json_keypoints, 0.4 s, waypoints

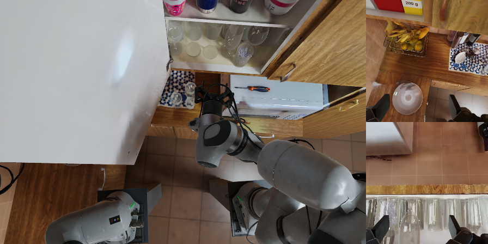R 484 -146 613, 92 -20 -33, 22 98 0, 89. L 345 526 760, 47 1 -88, 2 -100 0, 89. Camera 160 4 1496, 19 -1 -98, -6 -100 0
{"right": {"points": [373.6, -121.3, 652.9, 472.2, -199.0, 612.7, 495.8, -92.4, 612.9]}, "left": {"points": [289.0, 525.1, 866.2, 346.3, 471.7, 760.3, 344.5, 580.6, 760.3]}}

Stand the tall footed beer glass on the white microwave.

{"right": {"points": [393.2, -115.4, 736.8, 477.8, -210.0, 701.0, 520.0, -109.4, 701.3]}, "left": {"points": [289.0, 525.1, 866.2, 346.3, 471.6, 760.3, 344.5, 580.6, 760.3]}}
